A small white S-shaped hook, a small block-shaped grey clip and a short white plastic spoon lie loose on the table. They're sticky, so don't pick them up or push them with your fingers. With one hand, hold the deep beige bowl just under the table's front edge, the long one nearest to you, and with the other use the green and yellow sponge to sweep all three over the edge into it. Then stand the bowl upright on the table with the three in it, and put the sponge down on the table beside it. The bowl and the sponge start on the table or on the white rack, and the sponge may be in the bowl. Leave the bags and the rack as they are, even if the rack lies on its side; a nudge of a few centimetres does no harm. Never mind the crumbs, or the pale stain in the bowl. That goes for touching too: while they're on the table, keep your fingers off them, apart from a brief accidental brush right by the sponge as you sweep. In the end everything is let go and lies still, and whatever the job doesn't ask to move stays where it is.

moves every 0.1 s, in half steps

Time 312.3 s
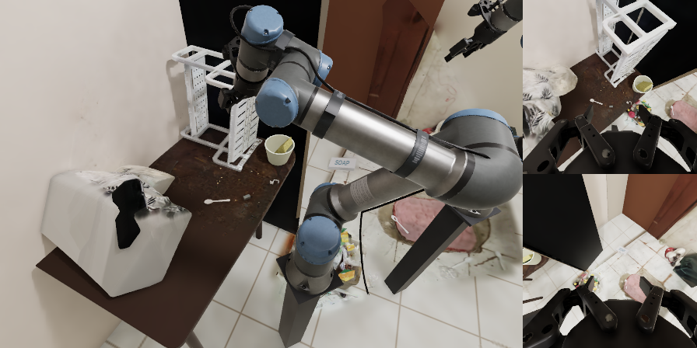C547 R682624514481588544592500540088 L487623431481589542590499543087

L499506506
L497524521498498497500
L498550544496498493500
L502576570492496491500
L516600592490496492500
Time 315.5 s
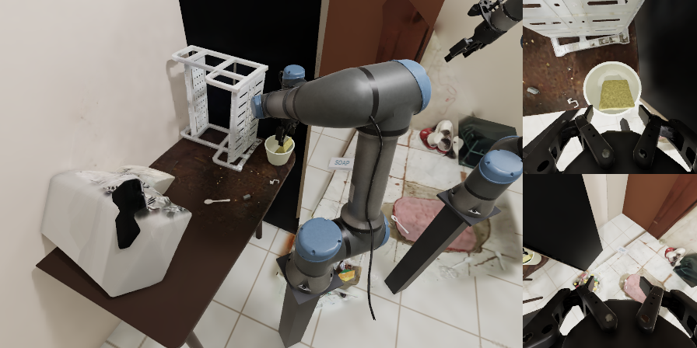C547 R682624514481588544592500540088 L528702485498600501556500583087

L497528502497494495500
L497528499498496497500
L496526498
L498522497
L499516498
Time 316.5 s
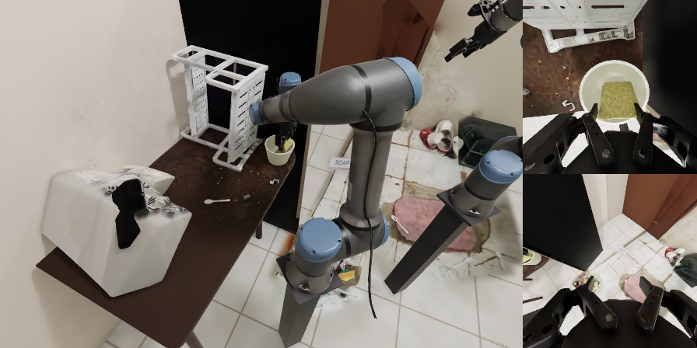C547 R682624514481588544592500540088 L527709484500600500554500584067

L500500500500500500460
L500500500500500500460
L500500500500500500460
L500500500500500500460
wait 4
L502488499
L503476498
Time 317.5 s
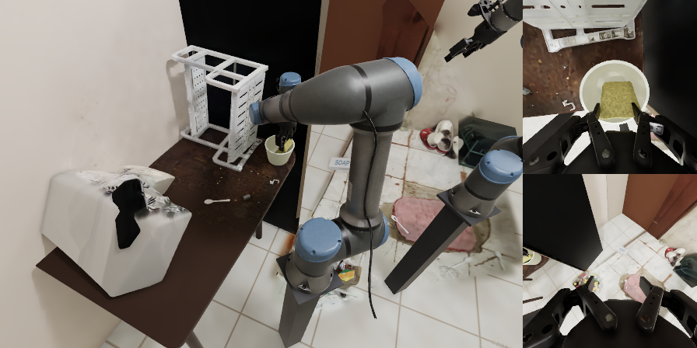C547 R682624514481588544592500540088 L527708484500600500554500584062

L502472499
L502470499
L503468498
L503462498
L504464500
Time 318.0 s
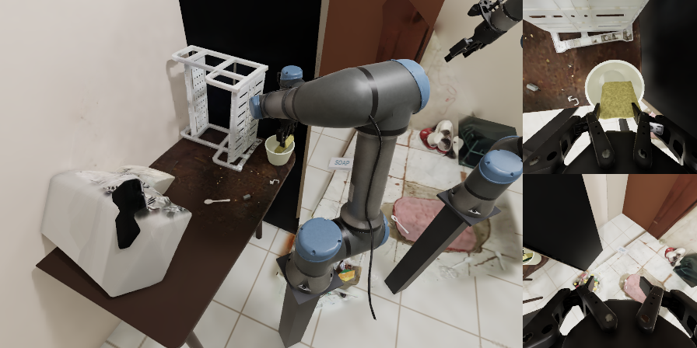C547 R682624514481588544592500540088 L528701483500600500554500584062

L503464498
L505464497
L503462498
L504470500
L501470497
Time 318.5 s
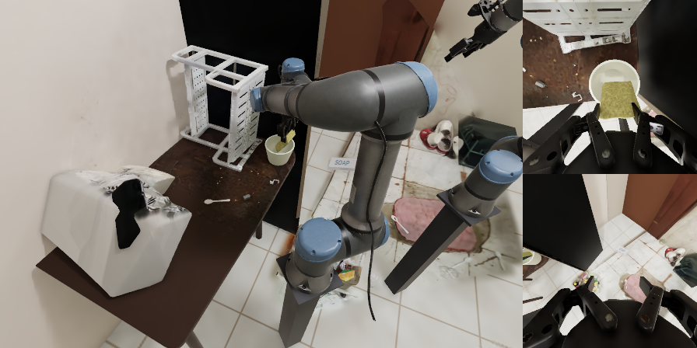C547 R682624514481588544592500540088 L529694483500600500554500584062

L501470494
L498464494
L497464492
L497464492
L498470494
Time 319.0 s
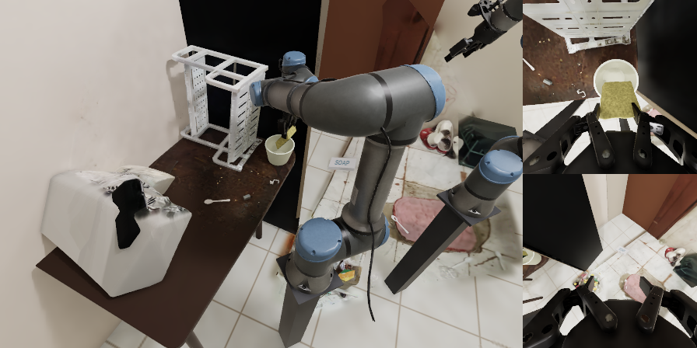C547 R682624514481588544592500540088 L529688481500600500554500584062

L495472492
L490474488
L486470483
L488472481
L492480488
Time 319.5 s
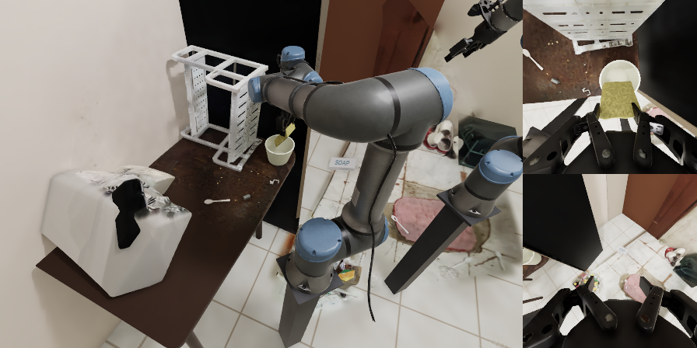C547 R682624514481588544592500540088 L527682477500600500554500584062

L497490495
hold
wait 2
L480508491500490504490
L435532461502470518490
L381562417504442533490
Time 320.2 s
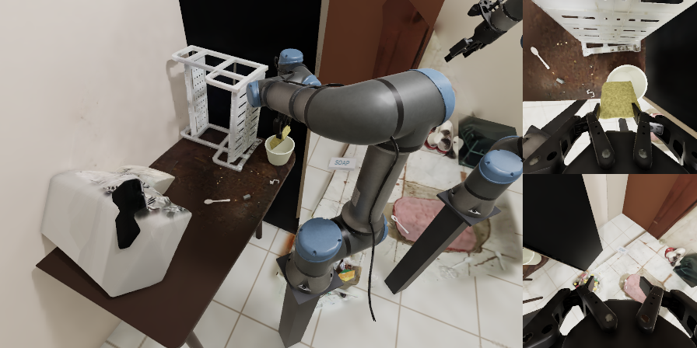C547 R682624514481588544592500540088 L519685473494600500544503590062

L347574377508422545490
L349570354510416548490
L379554359512424545490
L424534397509448530490
L466514451504476514490
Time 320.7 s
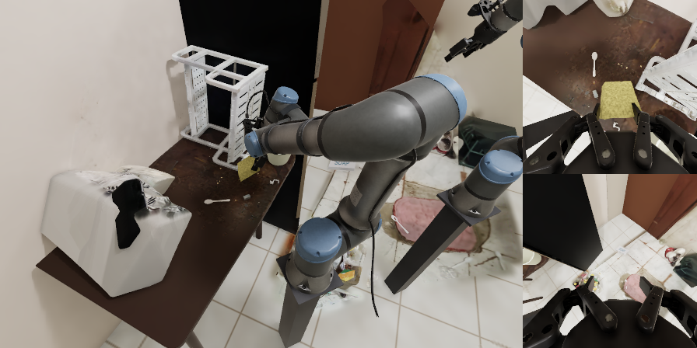C547 R682624514481588544592500540088 L492698445464593495490501599062

L492502488500494504490
hold
hold
hold
hold
L501512502
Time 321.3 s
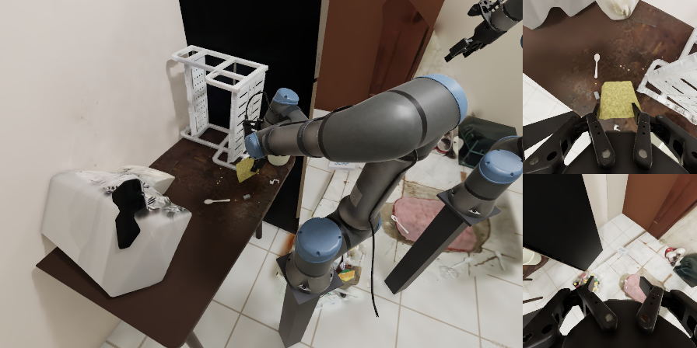C547 R682624514481588544592500540088 L492698445463593495488501599062

L503524505
L504532507
L505532508
L504530507
L504530507
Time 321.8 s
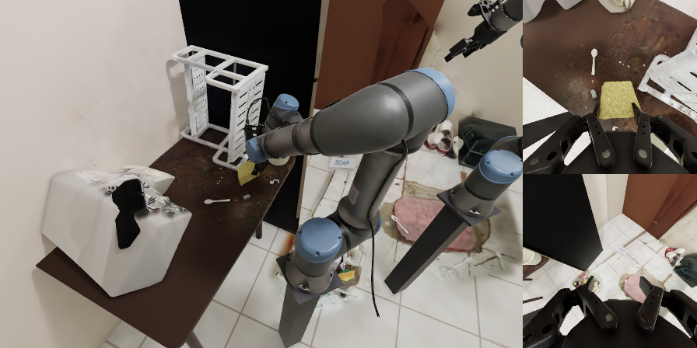C547 R682624514481588544592500540088 L493705446463593495488501599062

L503530508
L503532508
L504532507
L503530505
L502530503
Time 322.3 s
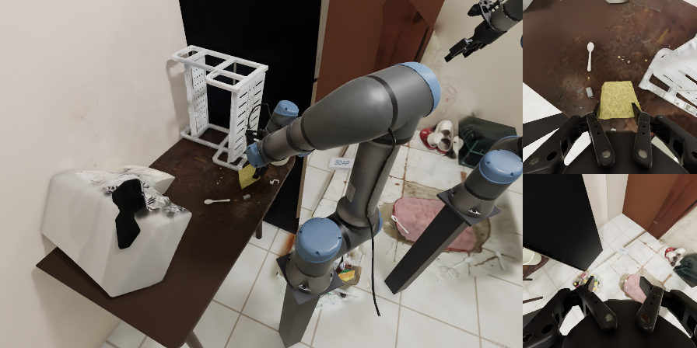C547 R682624514481588544592500540088 L493712448463593495488501599062

L501530502
L510528501
L518524503
L524522501
L515516502
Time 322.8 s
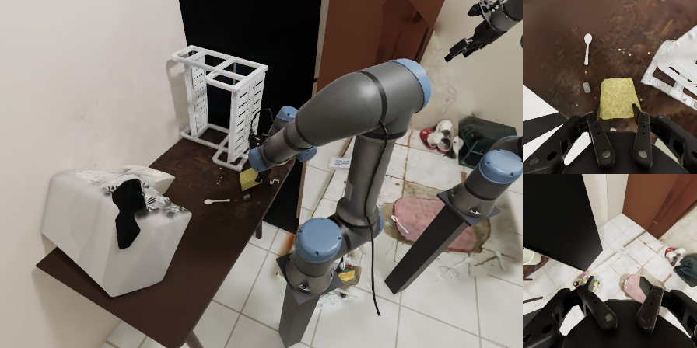C547 R682624514481588544592500540088 L496717448463593495488501599062

L514518500
L513522501
L517528501
L512518500
L510520501
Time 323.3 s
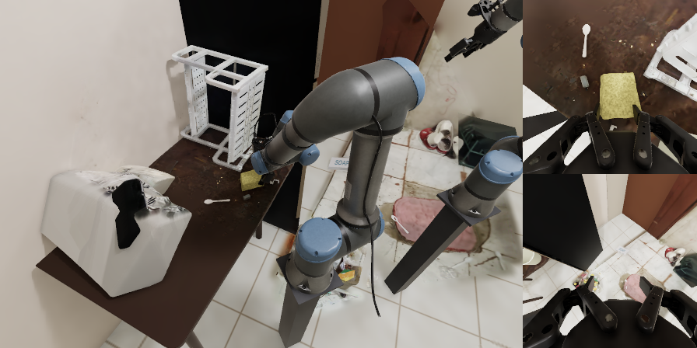C547 R682624514481588544592500540088 L499722449463593495488501599062

L510524501
L510528501
L506514498500500500517
L502504499500500500517
L502500499500500500517
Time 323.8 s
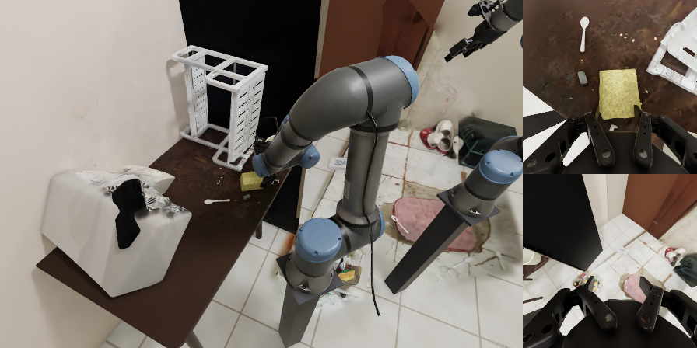C547 R682624514481588544592500540088 L500725449463593495488501599072

L500500500500500500513
hold
hold
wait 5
L490502499501500487500
L483504499504500476500
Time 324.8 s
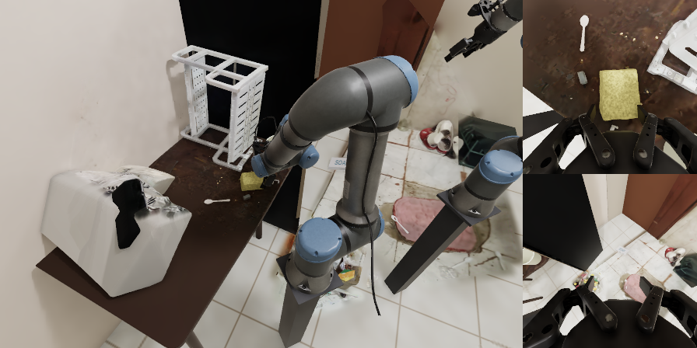C547 R682624514481588544592500540088 L500726448467594495488501599079

L481504500504500473500
L483504499504500476500
L483504499503500479500
L483502499503500479500
L488502500503500482500
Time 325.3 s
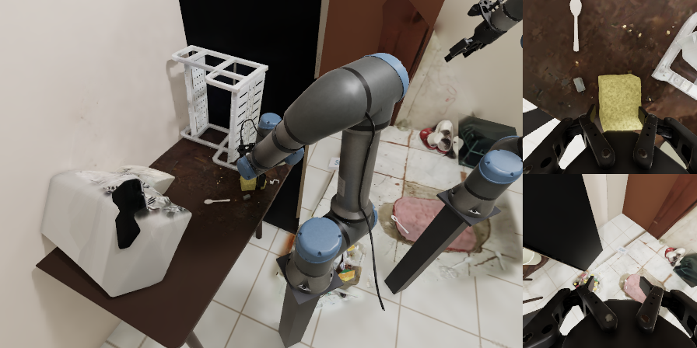C547 R682624514481588544592500540088 L496727448485599498488500599079

L488502500502500485500
L488502500502500485500
L487502501502502485500
L488502500502500485500
L490502499501500487500
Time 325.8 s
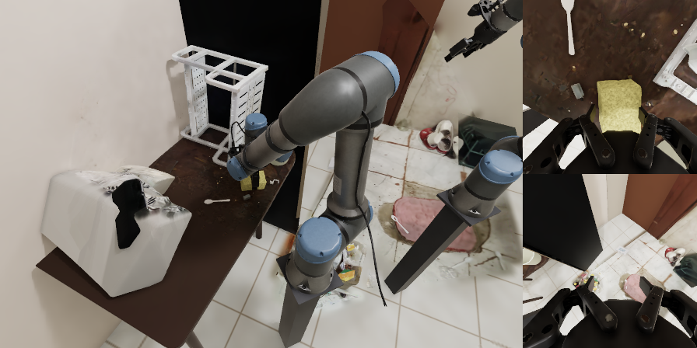C547 R682624514481588544592500540088 L493727448497600499489500599079

L493502500501500490500
L496502500
hold
L500500500502500499460
L501500502502500499460
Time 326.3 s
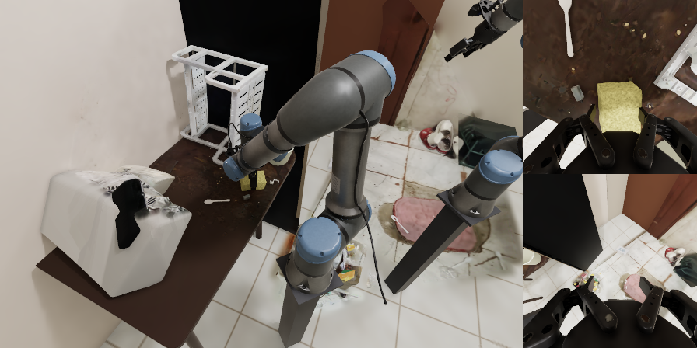C547 R682624514481588544592500540088 L492727448500600500489500599071

L500500500500500500460
L500500500500500500460
L500500500500500500460
L501500502500500500460
L500500500500500500460
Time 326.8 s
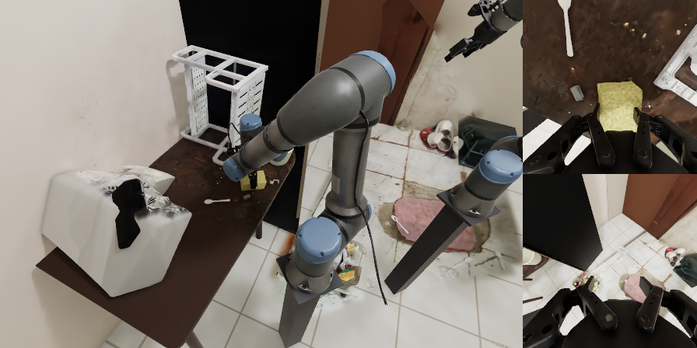C547 R682624514481588544592500540088 L492727448500600500489500599061

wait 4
L503494501499500510490
L503486501499500520490
L503478501497500528490
L500478500497500528490
L500486500497500518490
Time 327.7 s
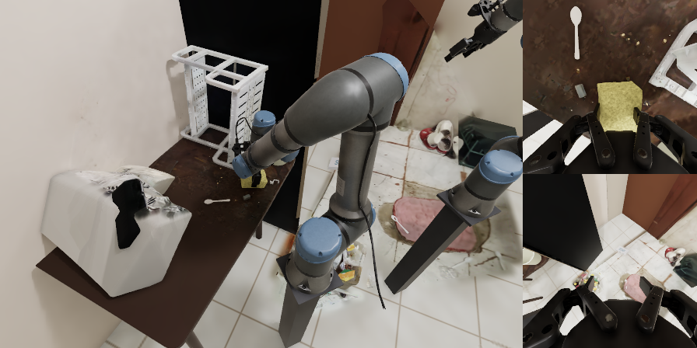C547 R682624514481588544592500540088 L493724448484599498489500599061

L500494500500500507490
hold
hold
hold
hold
R480502506500496500500
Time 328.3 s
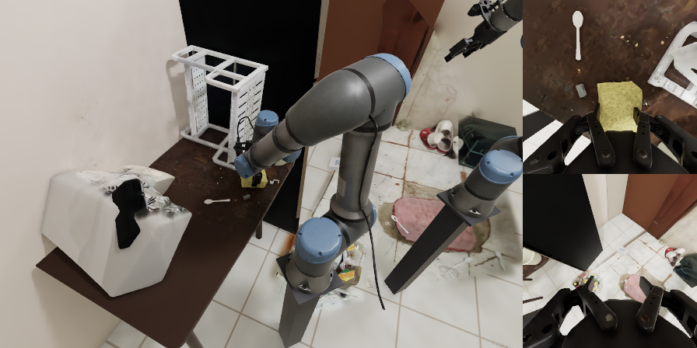C547 R682624514481588544592500540088 L493724448483598498489500599061

R428512520503482498500
R348524533507462496500
R270544531509444496500
R209564509511430495500
R300548495508452497500
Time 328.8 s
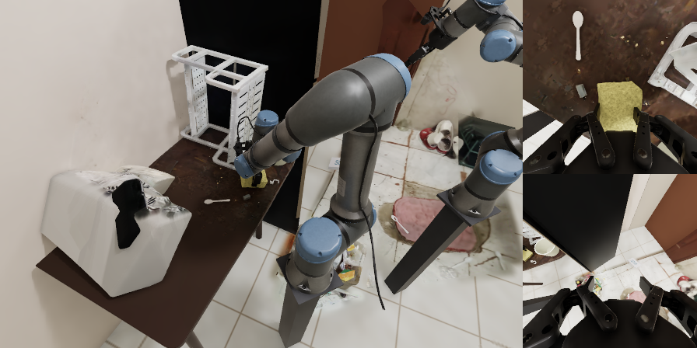C547 R639632518468586540572494570088 L493724448483598498489500599061

R284558463509448496500
R249574423512440497500
R280568427509446496500
R303572403511450498500
R302580373510446501500
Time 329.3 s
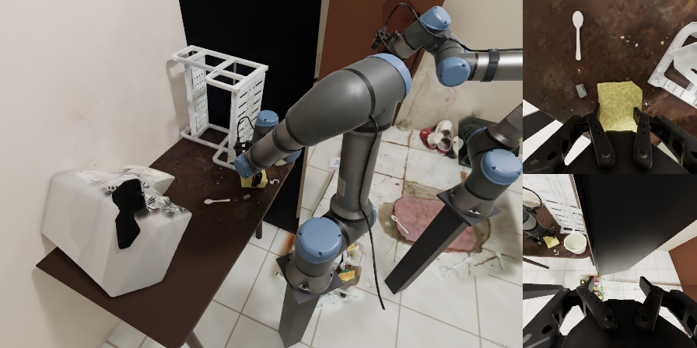C547 R592646502455584531538487591088 L493724448483598498489500599061

R328572384509454499500
R372562390507462500500
R394556394507468500500
R395558392507466500500
R458526453503486501500
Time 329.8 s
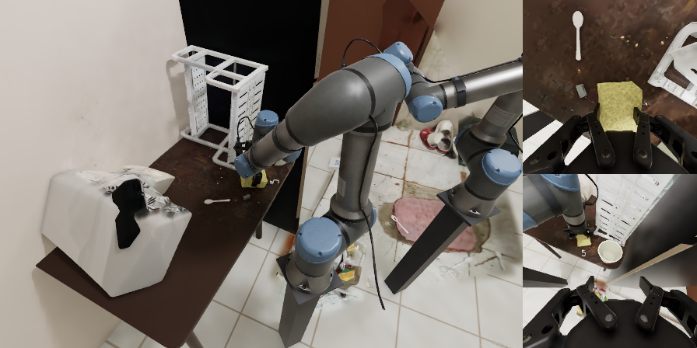C547 R562660478447582521510481598088 L493724448483598498489500599061

R491506489
hold
hold
hold
R489510498500496500500
R461534494502488499500
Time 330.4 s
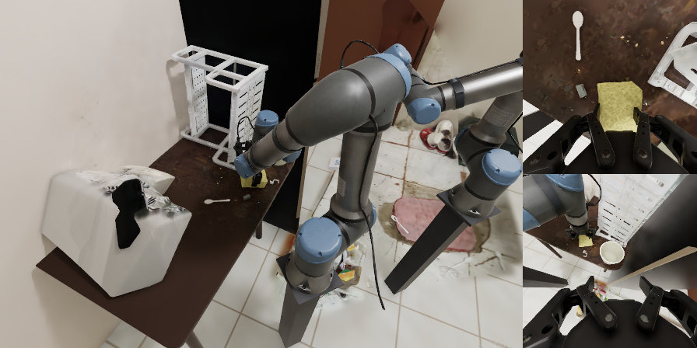C547 R560662476446582520508481598088 L493724448483598498489500599061

R424572492503478498500
R395606489503470498500
R385634488503466498500
R390648488502464499500
R405648489503466501500
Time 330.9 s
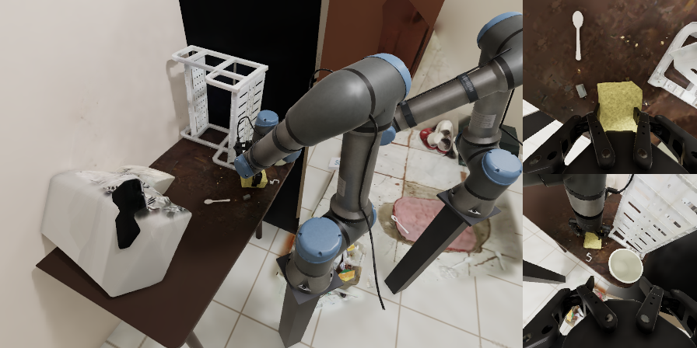C547 R537688474443582508483479596088 L493724448483598498489500599061

R431628492503470501500
R458586494503480501500
R483538499502492499500
R496510500
hold
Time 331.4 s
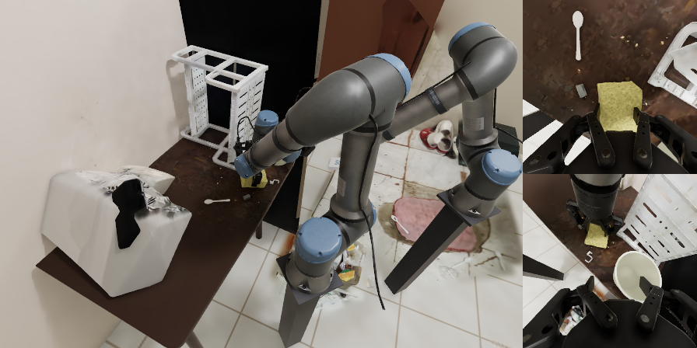C547 R530703473443582503473478594088 L493724448483598498489500599061

hold
hold
R491510501499500498463
R485520503501500497463
R481528503500500496464
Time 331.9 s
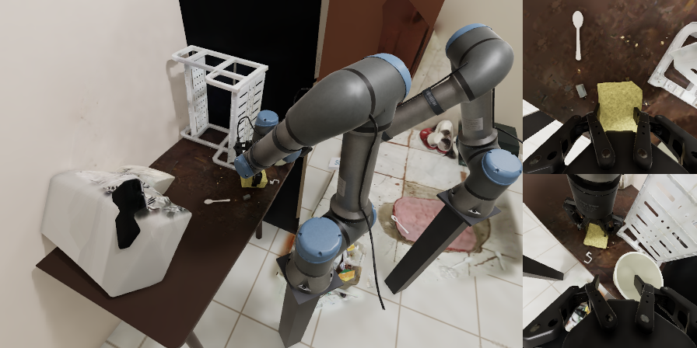C547 R528705473444583503473478594063 L493724448483598498489500599061

R489518502501500497480
R488518500501500497480
R488522500500500500484
R482528502500500500485
R484524501
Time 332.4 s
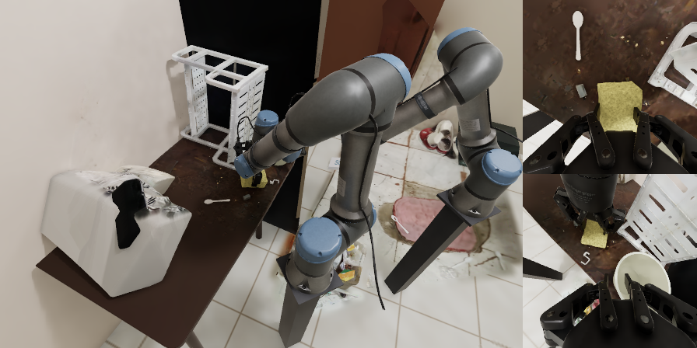C547 R525709473444583503472478594035 L493724448483598498489500599061

R484522501
R490516499
R490514499500500500492
R493512500500498500492
R493510500500500500492
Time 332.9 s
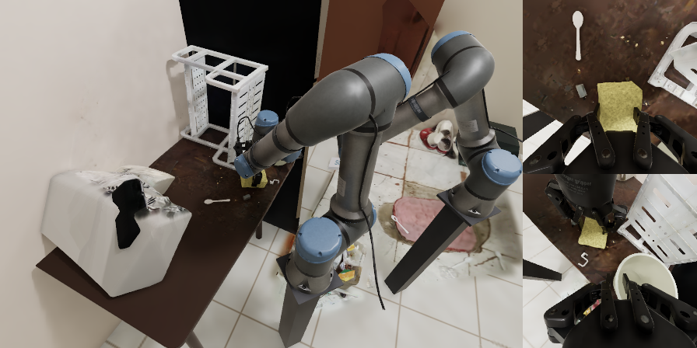C547 R523713473444583503472478594027 L493724448483598498489500599061

R497506499
hold
R500502500500498500474
R500502500500498500474
R500502500500500500476
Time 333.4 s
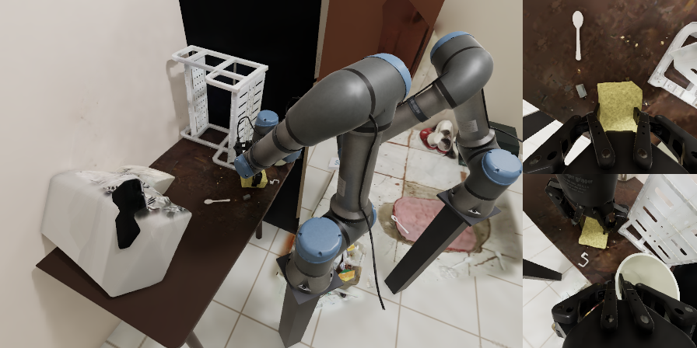C547 R523713473444583503472478593009 L493724448483598498489500599061

R499500503500500500491
R499500503500500500492
R500500500500500500492
hold
hold
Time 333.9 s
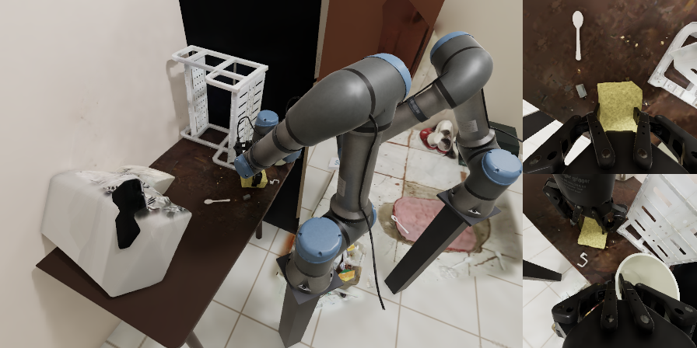C547 R523713474444583503473478594009 L493724448483598498489500599061

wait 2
R501488497
R499476498
R500466500
R498462501
R498462501
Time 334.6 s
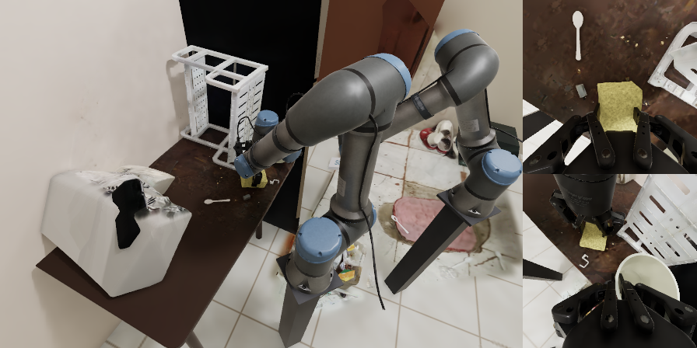C547 R523708473445583503472478594009 L493724448483598498489500599061

R497472502
R498486501
R498494501
R498494501
R498494501
R498494501
R498496501
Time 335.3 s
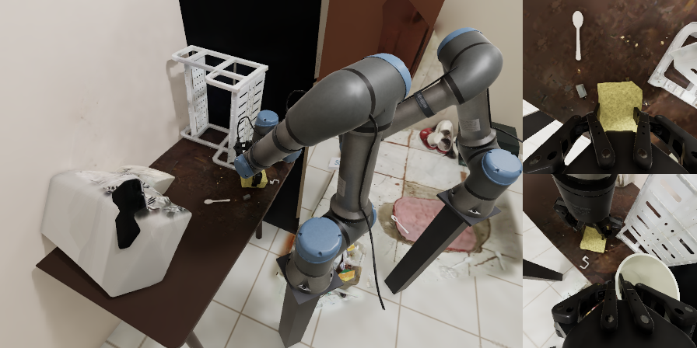C547 R523706473445583503472478594009 L493724448483598498489500599061

hold
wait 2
R513498482499492498492
R549500435501472497492
R600502374501448497492
R643504334500430500492
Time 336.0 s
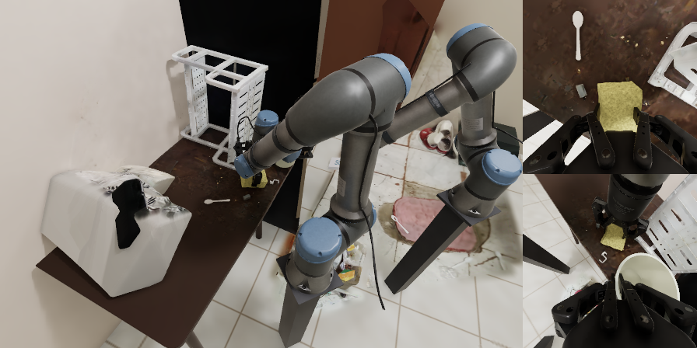C547 R534706459446584492453478586009 L493724448483598498489500599061

R664502330497426502492
R655502356495434503492
R611500403497454502492
R552500455498478501492
R513500487
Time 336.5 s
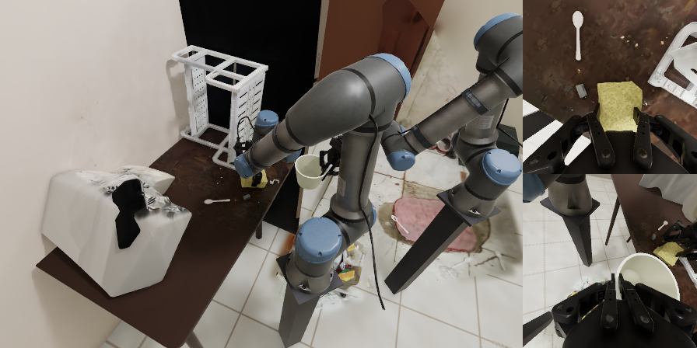C547 R559706435452582470425479563009 L493724448483598498489500599061

R501504497
R502504499
R502504499
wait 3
R496518498
R484564494498498501492
R474624488498494501492
R476668485498490501492
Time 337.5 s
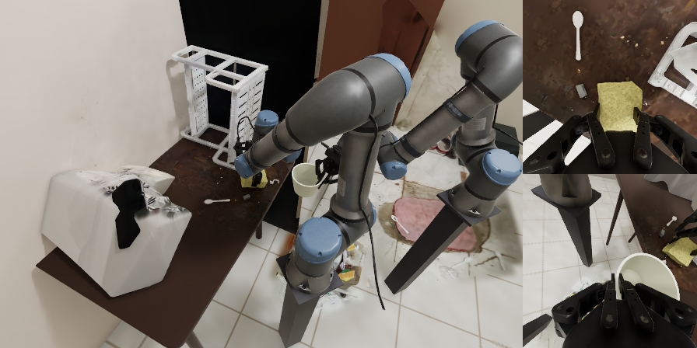C547 R556721434452582468424479561009 L493724448483598498489500599061

R488682484498490501492
R502662485497492502492
R508612490497494502492
R505550497
R500512500
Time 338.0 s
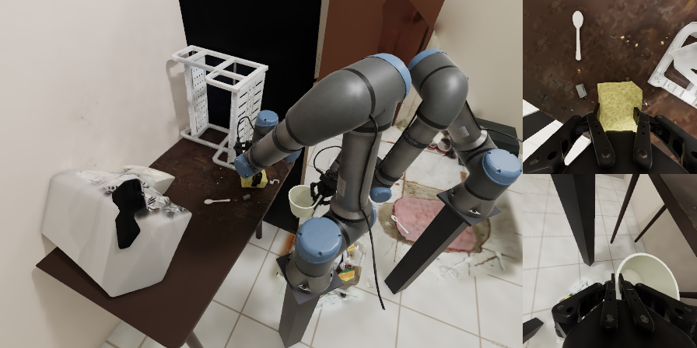C547 R557748431453581464421479557009 L493724448483598498489500599061

hold
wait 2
R465500515
R405500544
R383500558
R428500539
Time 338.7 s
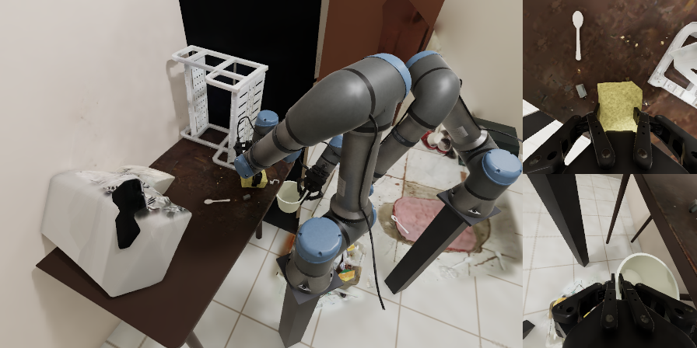C547 R542747438453581464421479557009 L493724448483598498489500599061

R481500512
hold
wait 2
L500506500
L500512500
L503518501
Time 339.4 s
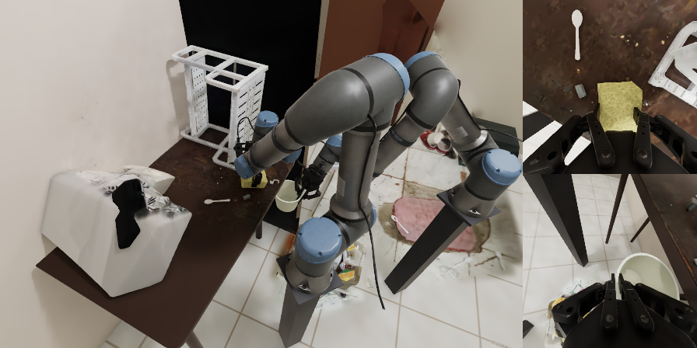C547 R541747439453581464421479557009 L493725448483598498489500599061

L507518500
L513512501
L517506501
L524502501500502500490
L530502502
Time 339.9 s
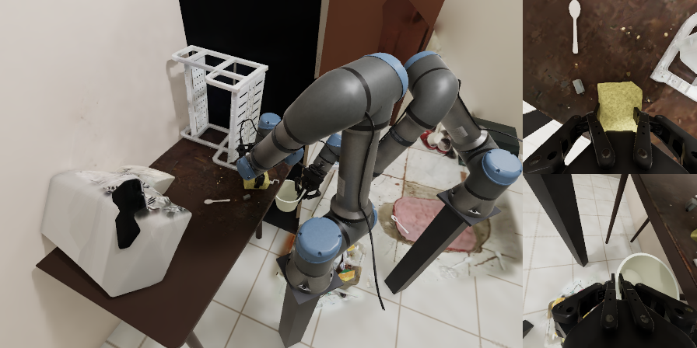C547 R541747439453581464421479557009 L496726448483598498489500599061

L533500503500504500490
L533500503
L534500502
L534502502500502500490
L534502502
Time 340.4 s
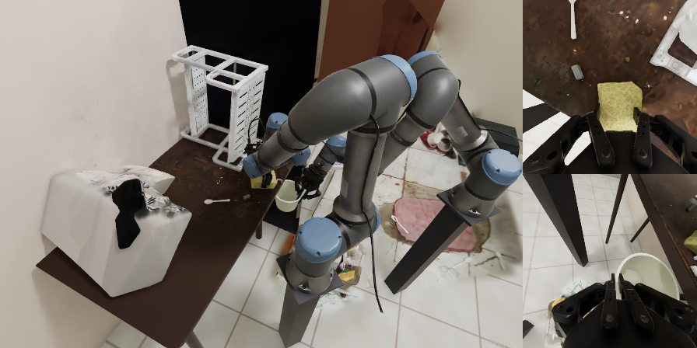C547 R541747439453581464421479557009 L503727449483598499491500600061

L527500502500504500490
L528500503
L529500501
L534500502
L533500500
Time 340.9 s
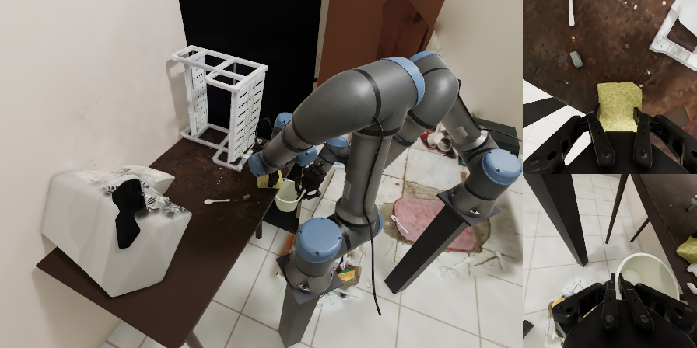C547 R541747439453581464421479557009 L510726450483598499493500600061

L534500502
L532502501
L527500502
L519500500
L512500500
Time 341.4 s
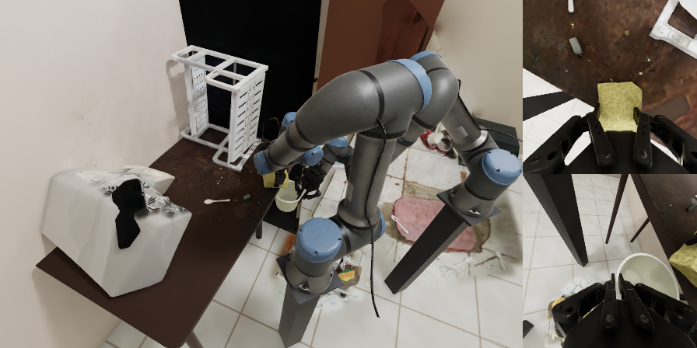C547 R541747439453581464421479557009 L516726450483599499493500600061

L506490498
L504478500
L500466500
L499466503
L498466501
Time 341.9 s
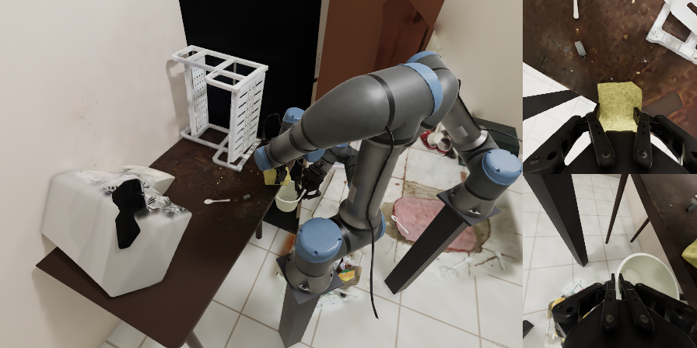C547 R541747439453581464421479557009 L517721450483599499493500600061

L498466501
L500470500
L498484501
L498494501
hold
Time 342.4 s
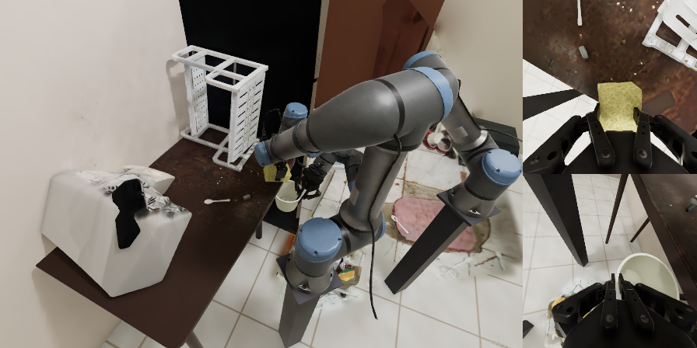C547 R541747439453581464421479557009 L517717450483599499493500600061

hold
L496500500500502500490
L484502501500506500490
L469504501499512498490
L454506499499518498490
L440506496501524497490
